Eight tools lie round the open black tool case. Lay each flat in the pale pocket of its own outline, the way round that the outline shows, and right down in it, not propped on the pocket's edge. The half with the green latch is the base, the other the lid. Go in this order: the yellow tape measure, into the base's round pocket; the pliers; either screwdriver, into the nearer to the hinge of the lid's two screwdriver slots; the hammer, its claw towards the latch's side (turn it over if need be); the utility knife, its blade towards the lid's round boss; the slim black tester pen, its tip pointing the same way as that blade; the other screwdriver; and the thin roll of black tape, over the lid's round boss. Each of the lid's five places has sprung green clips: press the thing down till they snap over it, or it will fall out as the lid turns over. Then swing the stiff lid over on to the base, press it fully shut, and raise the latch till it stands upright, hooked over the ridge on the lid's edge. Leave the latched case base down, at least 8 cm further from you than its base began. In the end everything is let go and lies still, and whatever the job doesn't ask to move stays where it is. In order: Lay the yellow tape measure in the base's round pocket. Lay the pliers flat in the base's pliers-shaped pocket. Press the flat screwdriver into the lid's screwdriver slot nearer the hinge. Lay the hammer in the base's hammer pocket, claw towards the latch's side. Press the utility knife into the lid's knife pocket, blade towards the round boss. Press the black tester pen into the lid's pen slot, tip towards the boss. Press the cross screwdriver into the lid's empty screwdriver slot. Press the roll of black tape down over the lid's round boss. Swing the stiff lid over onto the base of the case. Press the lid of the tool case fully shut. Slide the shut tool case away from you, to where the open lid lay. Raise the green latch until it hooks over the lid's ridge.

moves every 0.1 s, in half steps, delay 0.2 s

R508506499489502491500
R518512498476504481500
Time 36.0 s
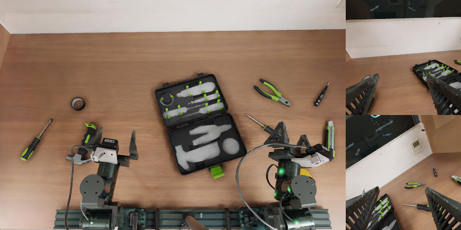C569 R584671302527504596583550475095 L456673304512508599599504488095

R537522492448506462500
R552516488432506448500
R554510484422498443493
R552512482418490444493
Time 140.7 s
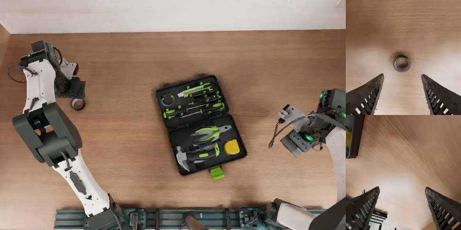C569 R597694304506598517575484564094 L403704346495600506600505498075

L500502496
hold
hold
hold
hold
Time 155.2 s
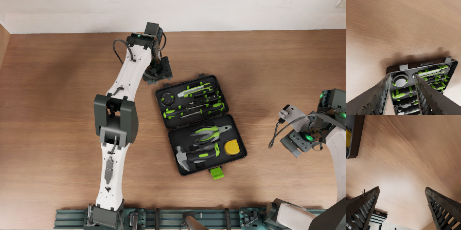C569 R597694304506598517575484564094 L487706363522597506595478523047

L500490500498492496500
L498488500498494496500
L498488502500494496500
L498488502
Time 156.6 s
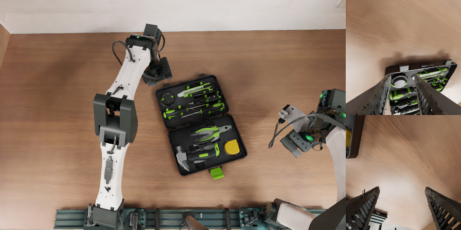C569 R597694304506598517575484564094 L487707363524597505593476529047

L514534500500500500495
L512524497
L512516497
L512512497
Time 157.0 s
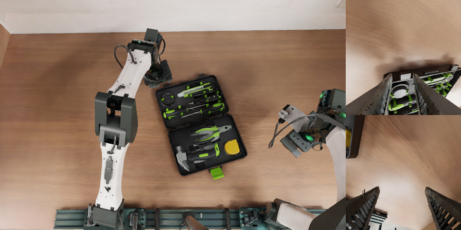C569 R597694304506598517575484564094 L488713364524597507592475530042

L512514497
L512514497
L508514497
L504514496
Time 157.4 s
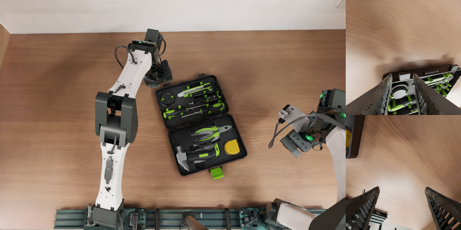C569 R597694304506598517575484564094 L488713364524597507592475530042

L498512498
L498512498
L498512498
L498510498
L498506498
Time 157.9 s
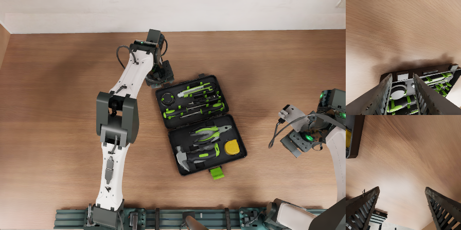C569 R597694304506598517575484564094 L489714364524597507592475529042

hold
hold
L500500500500500502469
L500500500500500502469
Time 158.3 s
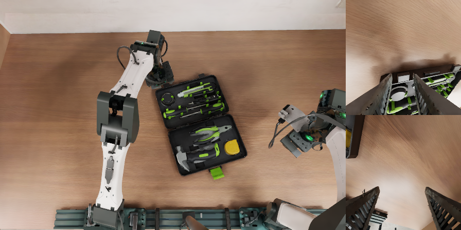C569 R597694304506598517575484564094 L489715363524597506592475529042

L498500502500500502486
L500500500500500502487
L500500502500500502487
L500500500500500502487
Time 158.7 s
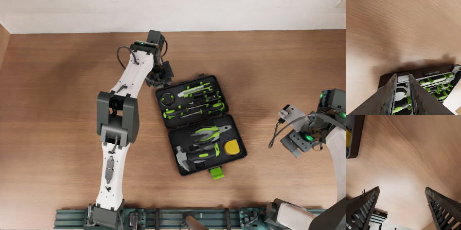C569 R597694304506598517575484564094 L489715364524597506592475529024

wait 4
L500488502507500507490
L500478502515500512490
L498458498527498525490
L498436496536496534490
L499412490547494544490
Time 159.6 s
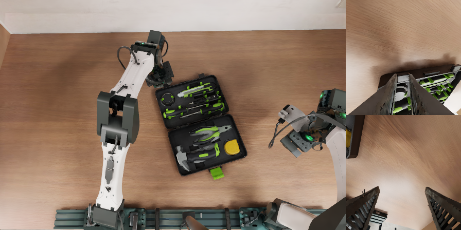C569 R597694304506598517575484564094 L489715364522597509593476529024

L504390486555494543500
L496376481558490539500
L480374484558486537500
L500500500500500500500
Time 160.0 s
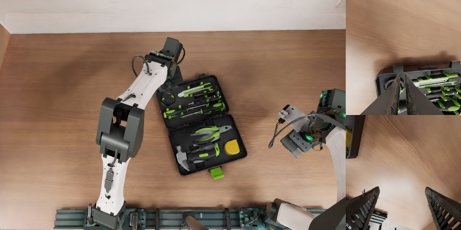C569 R597694304506598517575484564094 L493710361505597526596489524011

L500500500500500500500
L502510502
L496486498
L494476501506500497500
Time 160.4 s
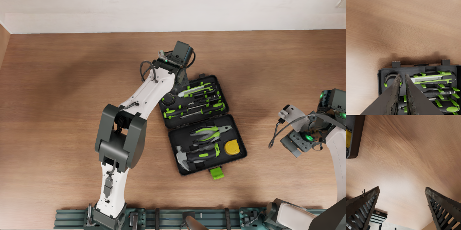C569 R597694304506598517575484564094 L495704360496592538597495524011

L492478499506500497500
L492478499
L492474499
L498468504506500497500
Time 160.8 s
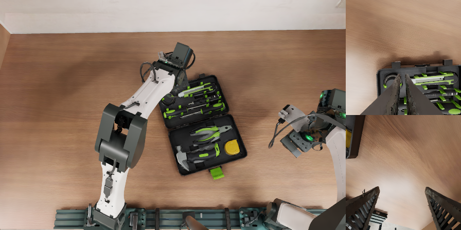C569 R597694304506598517575484564094 L495706360496592538597495524011

L500472504
L500488504
hold
L498504500
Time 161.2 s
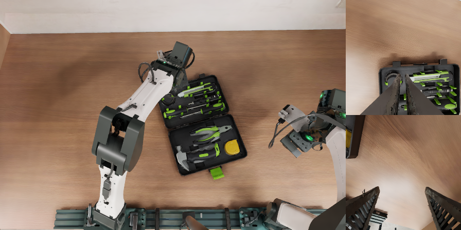C569 R597694304506598517575484564094 L495702360497591540597493524011

L498504500
L496504504494500499500
L493506505490500499500
L486506513483498494509
L485510522477498491509
L485526522469498488520
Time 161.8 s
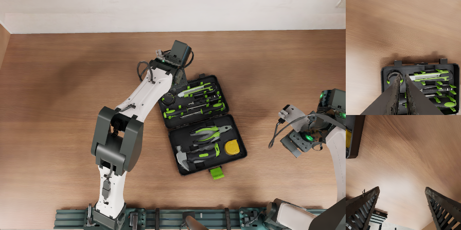C569 R597694304506598517575484564094 L494700359497592538597494524013

L488534521467498488515
L494538519469500486517
L498536520473500487511
L503538512481502488506
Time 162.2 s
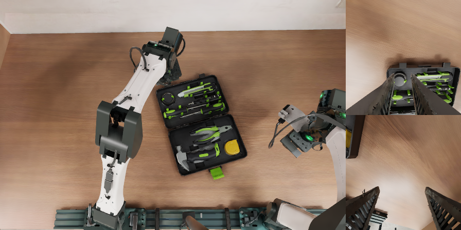C569 R597694304506598517575484564094 L489700363499597525596494528036

L507538507489502491500
L508534499491502495500
L506530497490502497500
L506530497492502499500
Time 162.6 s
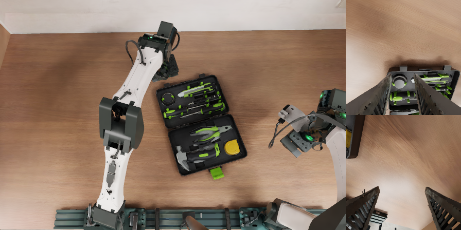C569 R597694304506598517575484564094 L488701365503598519595492529045

L504530496492502499500
L504530496492502499500
L505530494492502499500
L504524496492500499500
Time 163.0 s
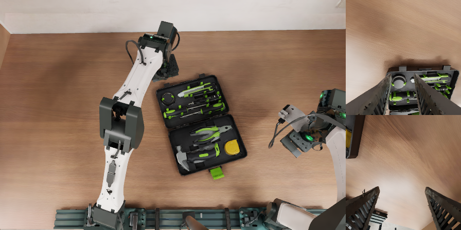C569 R597694304506598517575484564094 L489702365503598519595491529045

L502514498
hold
hold
hold
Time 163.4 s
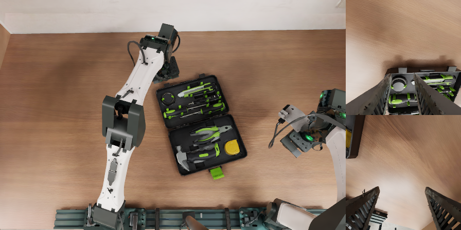C569 R597694304506598517575484564094 L489705365504599515595492529045

hold
hold
hold
hold
